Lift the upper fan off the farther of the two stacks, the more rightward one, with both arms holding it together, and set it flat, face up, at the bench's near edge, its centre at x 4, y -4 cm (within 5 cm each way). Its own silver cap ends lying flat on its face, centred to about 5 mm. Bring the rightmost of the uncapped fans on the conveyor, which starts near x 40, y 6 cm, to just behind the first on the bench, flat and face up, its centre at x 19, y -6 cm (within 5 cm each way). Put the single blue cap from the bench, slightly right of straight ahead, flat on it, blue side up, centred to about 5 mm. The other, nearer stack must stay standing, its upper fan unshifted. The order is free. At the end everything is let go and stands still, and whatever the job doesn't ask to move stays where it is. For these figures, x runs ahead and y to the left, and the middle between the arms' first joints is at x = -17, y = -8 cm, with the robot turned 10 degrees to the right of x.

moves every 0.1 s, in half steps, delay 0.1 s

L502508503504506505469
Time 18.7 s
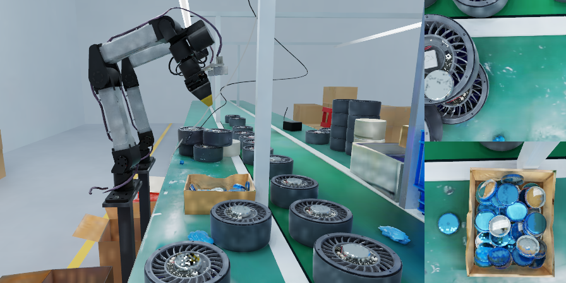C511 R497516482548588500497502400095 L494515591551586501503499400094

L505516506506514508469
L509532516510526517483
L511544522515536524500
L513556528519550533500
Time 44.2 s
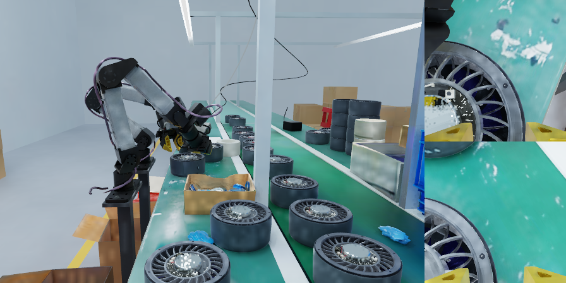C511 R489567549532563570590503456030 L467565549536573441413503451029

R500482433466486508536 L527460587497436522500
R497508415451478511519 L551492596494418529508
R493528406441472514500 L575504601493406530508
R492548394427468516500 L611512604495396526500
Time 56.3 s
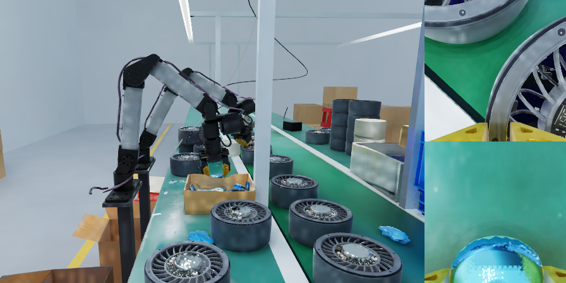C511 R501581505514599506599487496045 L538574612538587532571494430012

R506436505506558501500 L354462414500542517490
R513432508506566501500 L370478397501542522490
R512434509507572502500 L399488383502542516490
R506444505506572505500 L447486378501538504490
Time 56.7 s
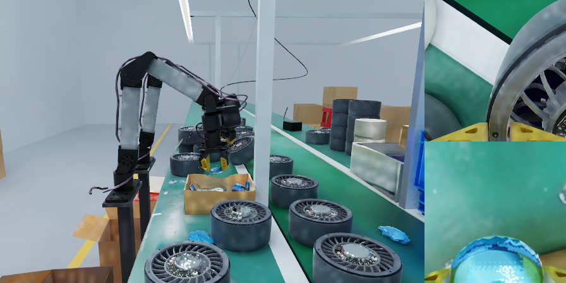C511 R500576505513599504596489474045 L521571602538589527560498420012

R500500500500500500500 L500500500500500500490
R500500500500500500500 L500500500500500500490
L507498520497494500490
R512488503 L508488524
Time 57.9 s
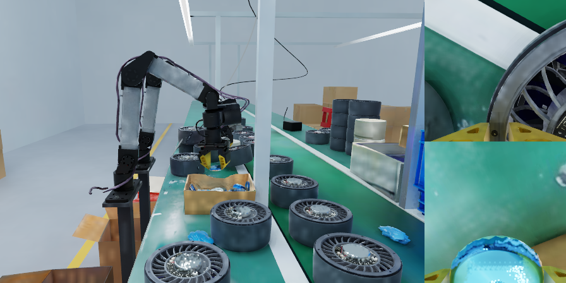C511 R500574505511599502591491459046 L516574595533592521553500415011

R517456510508524491500 L510436500492502506490
R510456507510546500500 L516420481488504504490
R499462506510558507500 L520406466486508498490
R491472504508558511500 L515420437487514492490
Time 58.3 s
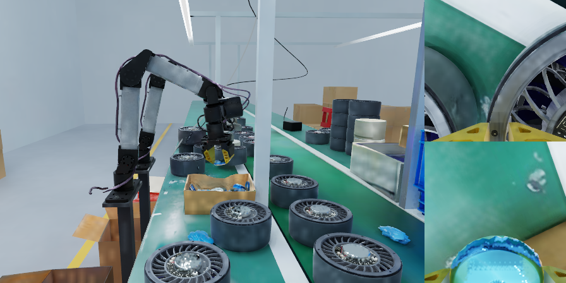C511 R504568506516599503586487451046 L513572596519596519552507415010

R487482502509558516500 L506440416489518488490
R487488502507552517500 L498464400491522484490
R488494504506548515500 L498472400490520480490
R488496504505542514500 L505482426492512476490
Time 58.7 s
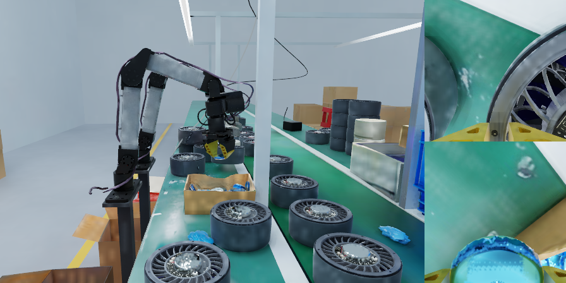C511 R505564507513599502571492430046 L510570586513598515542508410010

R490496503507536512500 L524486448493506470490
R492496503506528511500 L539486469492500466490
R494498505504522509500 L542486479492496466490
R494500505505516506500 L544484482492496469490
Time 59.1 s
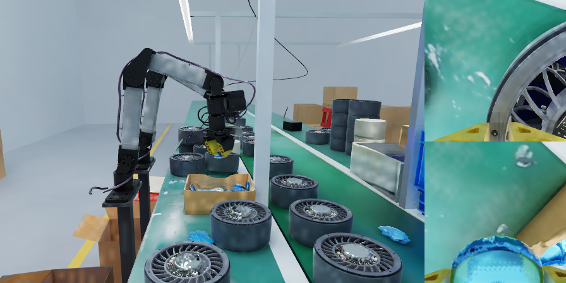C511 R504562507510600502559496419046 L506575580513598514536509407010

R495502504504510505500 L545488484491496472490
R495502504504506505500 L545492484493496473491
R498502504502504503500 L545496484493496473491
R498502504 L547494483493496473516
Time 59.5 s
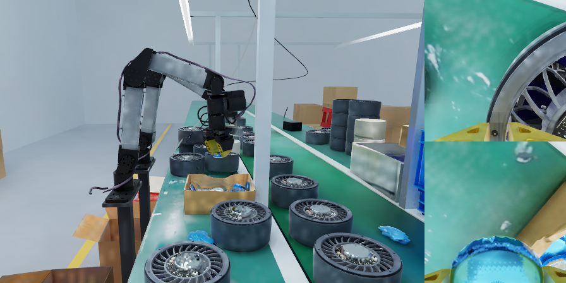C511 R504562507508600502555497417046 L506575580515598514536508407010

L547494483493496473516
L545490484492496476518
L538482487495496479506
L533480488494496482500
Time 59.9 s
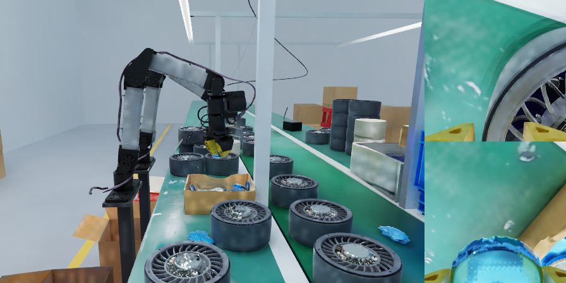C511 R504562507507600502554498416046 L508576579519597512536505407028

L531480487494496482500
L528480487495496484500
L526480488495496484500
L526480488495496484500
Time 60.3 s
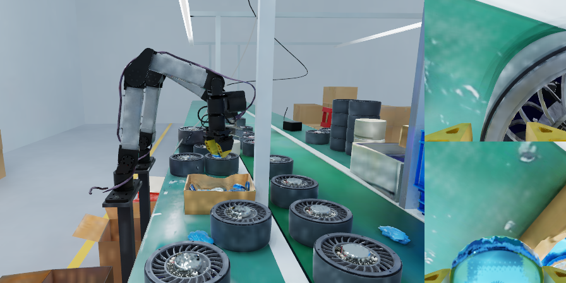C511 R504562508507600503554498416046 L509576579520597512536504407030

L523482491495496486500
L517482493496498488500
L511484494498498491500
L508484497498500494500
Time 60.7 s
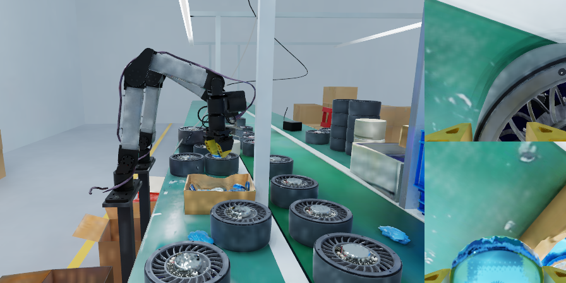C511 R504562508507600503554498416046 L511576578523597511538501408030

L503486498
L502490499
L502494499
hold
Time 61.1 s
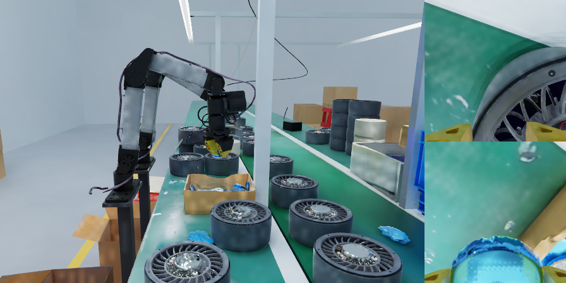C511 R504562508507600503554498416046 L512574578526596510539500408030

hold
hold
hold
hold
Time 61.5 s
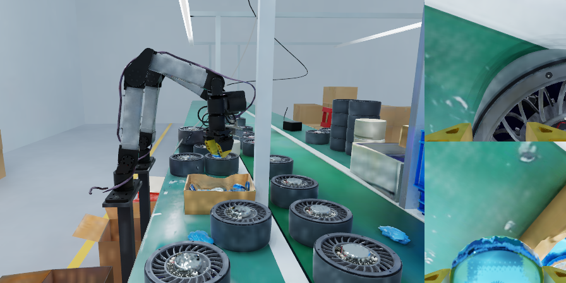C511 R504562508507600503554498416046 L512574578526596510539499408030

hold
L495486504
L494470505
R502502509 L486442508502502499500
R503502520 L477420509500504497500
R504504542 L442410505498512494500
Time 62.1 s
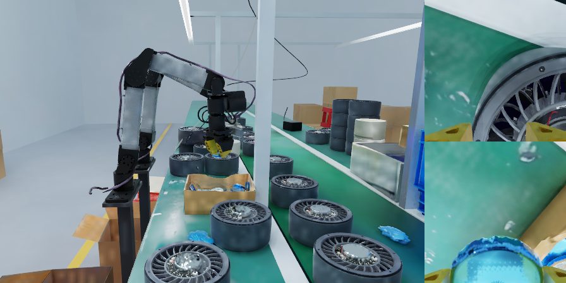C511 R504563508507600503554498416046 L512568577527596510538499408030

R505504558 L411410501497520492500
R508506578502502499500 L376424497497528492540
R512508591 L355442495497534492540
R515510608502506499500 L355462492496536495531
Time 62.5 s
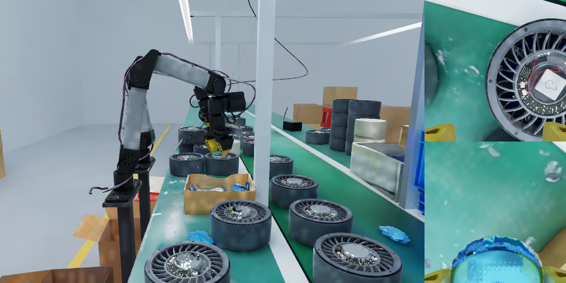C511 R504563518506600503557499418046 L501550577539592506529493405059

R519512623502508499500 L367468491496538495511
R519514627502508496500 L388478490498534497506
R515516625500510497500 L406486490497530500500
R512520608500510497500 L428500491498524504500
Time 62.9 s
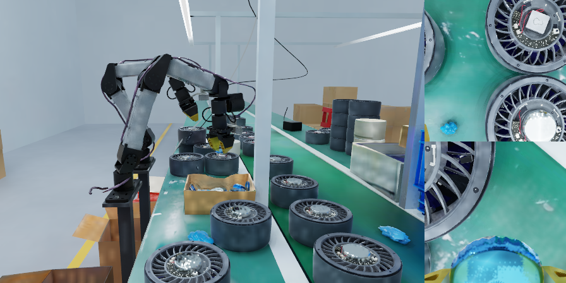C511 R506566539506600505558500419046 L481540576549587497513490401080

R513522595500510497500 L447508492499520508500
R511524572499510498500 L469516495500514510500
R509524560499510498500 L485518496499508508500
R508520541499508498500 L497518500499504508500
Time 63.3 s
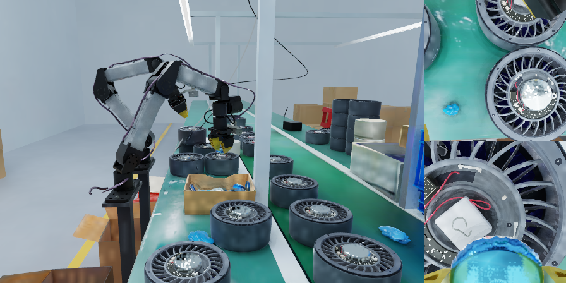C511 R507569553506600506557501418046 L473537574550586493504489401080

R506516528499506498500 L502516499499504506500
R505508514 L503516500
R506504508 L503514500
R504502505 L503514500
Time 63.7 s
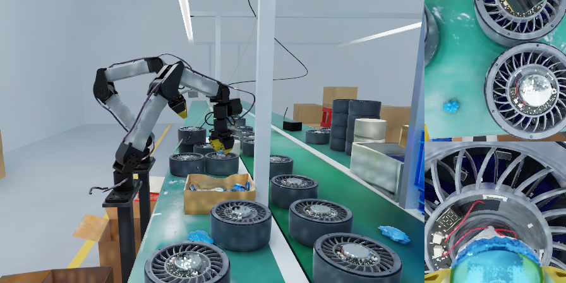C511 R508571559505600506555502416046 L473538574549587492503489401080

R504502505 L504510499
R502502503 L504506499
R502502503 L504502499
R502502503 L506498501
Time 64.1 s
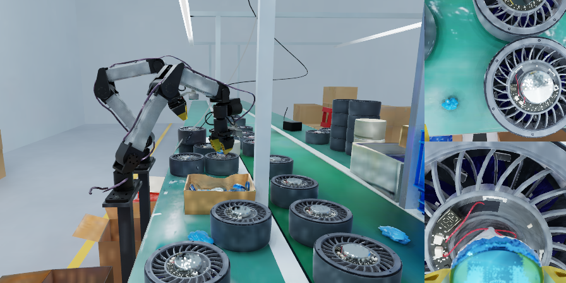C511 R508571559505600506554502416046 L472539574546588491502489401080

R504502502 L503498500
R504502502
hold
hold
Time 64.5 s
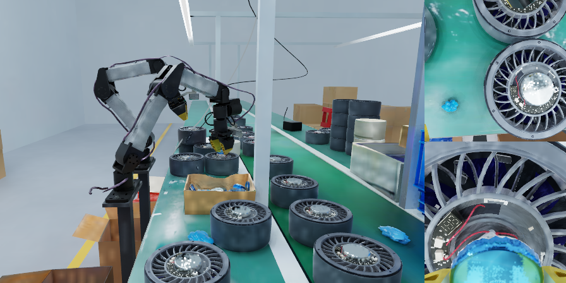C511 R508572559506600505554501416046 L473539574547588491502489401080

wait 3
R496502505
R496502511500498500500
R494508509498496501500
R498512507
R499516498497500502500
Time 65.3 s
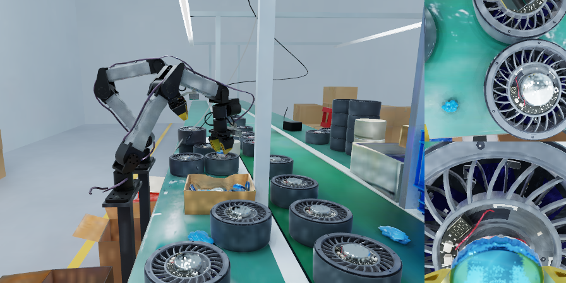C511 R508572561507600505555501417046 L473539574547588491502489401080

R500516497497500502500
R500514497
R500514497498500504500
R500510497
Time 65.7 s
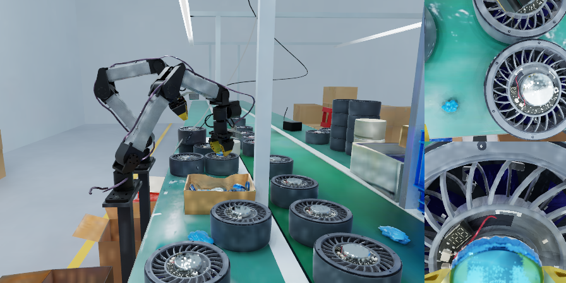C511 R508574561506600504555500417046 L473539574547588491502489401080

R498506497
R498502497
R498500497
R498500497
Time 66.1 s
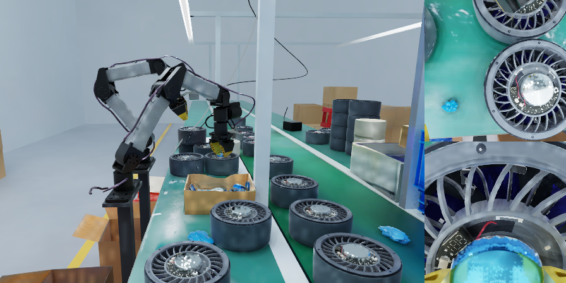C511 R508575561505600503555500417046 L473539574547588491502489401080

R498500497
R498500497
R499500496
R499500496
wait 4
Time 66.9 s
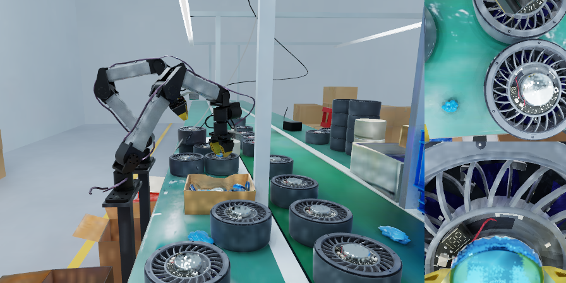C511 R508575561505600503555500417046 L473539574547588491502489401080

hold
R500500500500500500516
R500500500500500500516
R500496500499500498510
R500494500
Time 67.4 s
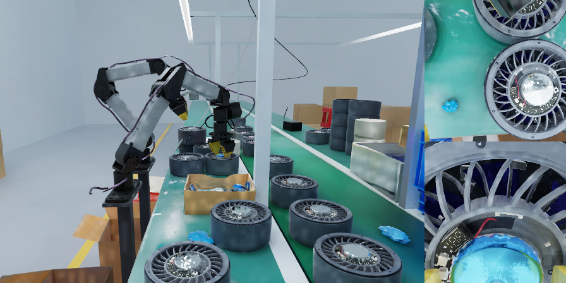C511 R508575561505600503555500417060 L473539574547588491502489401080

R500484500502500496500
R500474500504500495500
R500458500507500492500
R500442500509500488500
R495418496511500487520
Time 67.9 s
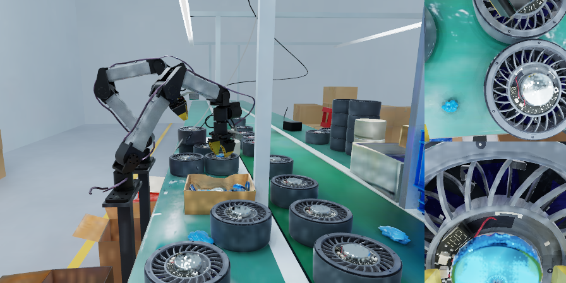C511 R508575561505600503555500417060 L473539574547588491502489401080

R490396493511500487520
R481388487505500494511
R474388482502500499500
R468406477498500504500
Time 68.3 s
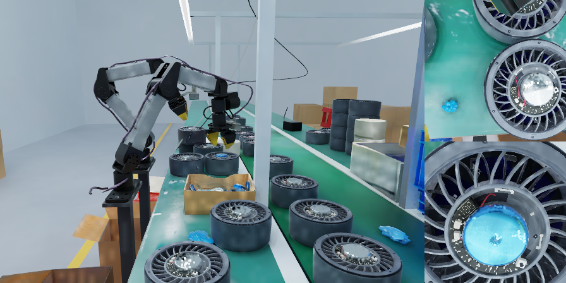C511 R507564561508599506555501417079 L473539574547588491502489401080

R461422471493500508500
R464438472493500508500
R471448477496500505500
R477466482
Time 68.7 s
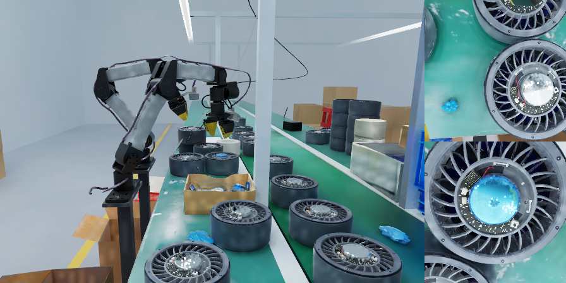C511 R505554559506600504555500417079 L473539574547588491502489401080

R483476487
R488478491
R494478495
R495478496
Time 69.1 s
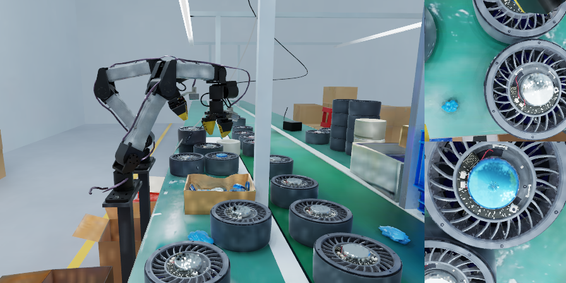C511 R503553557503600501555500417079 L473539574547588491502489401080

R495478496
R496478498
R496480498
R496488498
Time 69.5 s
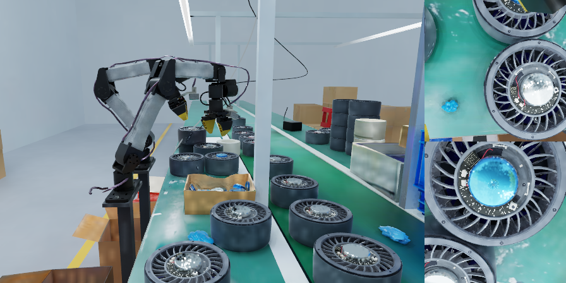C511 R503551556504600503555500417079 L473539574547588491502489401080

hold
R500504500
R500506500
R500506500
R500506500
R500506500
R500506500
R500506500
R500506500
R500506500
R500506500
R500504500
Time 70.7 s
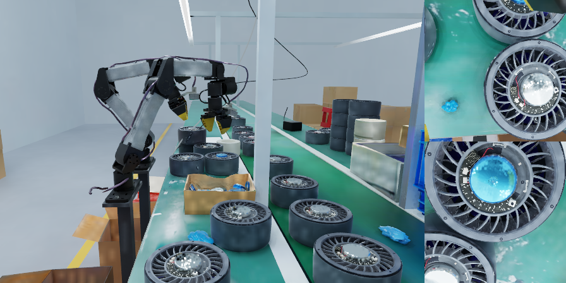C511 R502550556505600503555500417080 L473539574547588491502489401080

hold
hold
hold
hold
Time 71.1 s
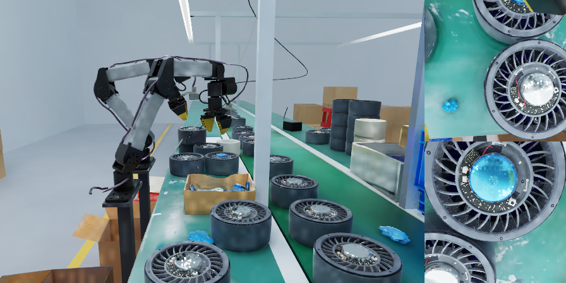C511 R502550556505600503555500417080 L473539574547588491502489401080

hold
hold
hold
hold
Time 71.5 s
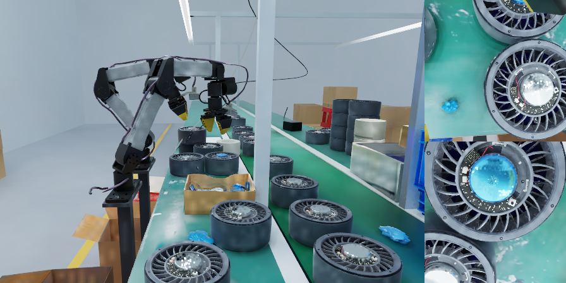C511 R502550556505600503555500417080 L473539574547588491502489401080

hold
hold
hold
hold
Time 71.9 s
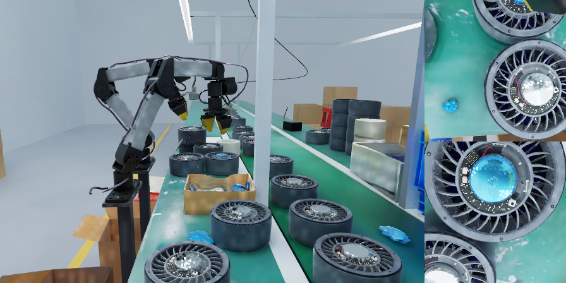C511 R502550556505600503555500417080 L473539574547588491502489401080

hold
hold
hold
hold
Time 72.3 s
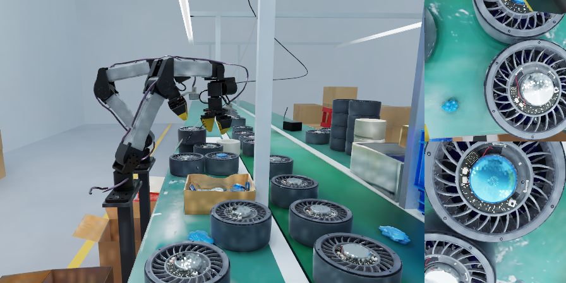C511 R502550556505600503555500417080 L473539574547588491502489401080

done
